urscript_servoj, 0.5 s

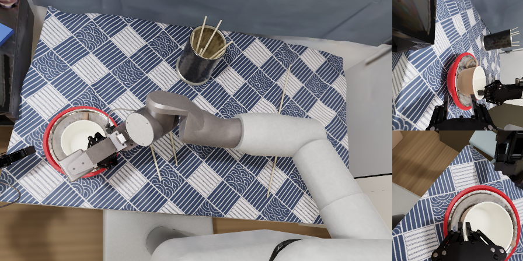R joints 64 -3 -87 -82 12 41 53, 270 241 79, -13 48 -87, 86 49 14, 6. L joints 69 61 -47 -99 -93 52 -39, 282 388 95, 48 -70 -53, 5 -58 81, 43. Camera 152 181 840, 23 -26 -94, -6 -97 25
servoj([1.1235, -0.0589, -1.5145, -1.4275, 0.2120, 0.7195, 0.9215]) # right
rq_move(233) # right
servoj([1.1991, 1.0624, -0.8288, -1.7357, -1.6167, 0.9139, -0.6866]) # left
rq_move(99) # left

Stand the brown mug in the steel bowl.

servoj([1.1240, -0.0588, -1.5488, -1.4157, 0.2393, 0.6981, 0.8788]) # right
rq_move(189) # right
